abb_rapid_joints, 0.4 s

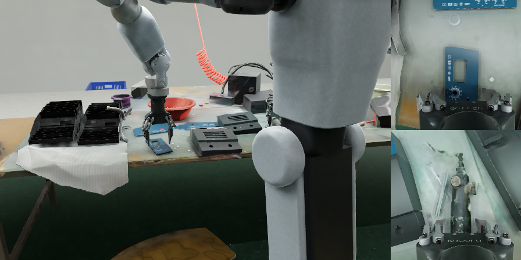R joints -17 32 -46 105 139 -6 74, 433 -302 20, 18 -13 -98, -58 -82 0, 55. L joints -27 -58 103 -78 -155 39 -37, 508 199 17, 0 1 -100, -10 -99 -1, 77. Camera -522 625 449, 82 -46 -32, -49 -87 0
T_ROB_R: MoveAbsJ [-16.8,32.1,-45.8,104.6,139.5,-6.3,74.3], vmax, fine, tool0;
T_ROB_R: g_MoveTo 54.6;
T_ROB_L: MoveAbsJ [-26.6,-58.1,103.5,-78.2,-155.0,39.4,-36.9], vmax, fine, tool0;
T_ROB_L: g_MoveTo 77.2;

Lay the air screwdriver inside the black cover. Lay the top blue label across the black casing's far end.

T_ROB_R: g_MoveTo 12.2;
T_ROB_L: MoveAbsJ [-26.6,-58.0,103.5,-78.4,-154.9,39.4,-37.0], vmax, fine, tool0;
T_ROB_L: g_MoveTo 54.8;
